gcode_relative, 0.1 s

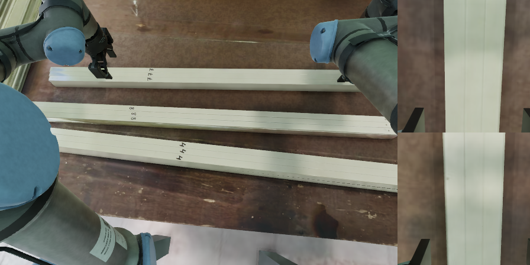R 635 -327 91, 0 0 -100, -100 -7 0, 73. L 585 372 92, 0 0 -100, 100 7 0, 74. Camera 164 -21 783, 31 11 -94, 13 -99 -8

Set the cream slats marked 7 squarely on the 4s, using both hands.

T1 G91 G1 X0.6 Y-0.2 Z-5.9 A0.0 B0.0 C0.0 S73.6
T2 G91 G1 X0.7 Y0.2 Z-5.9 A0.0 B0.0 C0.0 S73.6
